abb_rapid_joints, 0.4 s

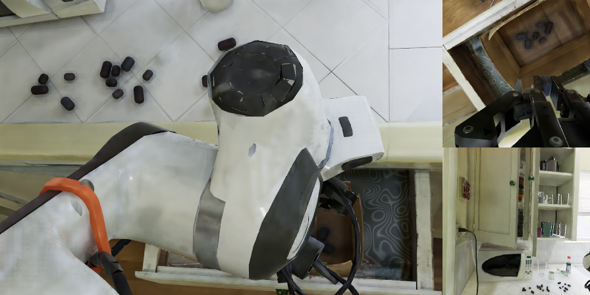R joints -12 3 -29 -143 1 145 14, 347 -309 23, -3 0 -100, 83 56 -3, 16. Camera 174 -311 711, 38 11 -92, -35 -90 -26
MoveAbsJ [-11.6,2.7,-29.5,-142.8,1.2,144.9,13.7], vmax, fine, tool0;
g_MoveTo 15.6;

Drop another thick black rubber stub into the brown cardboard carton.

MoveAbsJ [-16.1,15.5,-22.7,-146.9,19.9,161.3,-5.5], vmax, fine, tool0;
g_MoveTo 0.0;
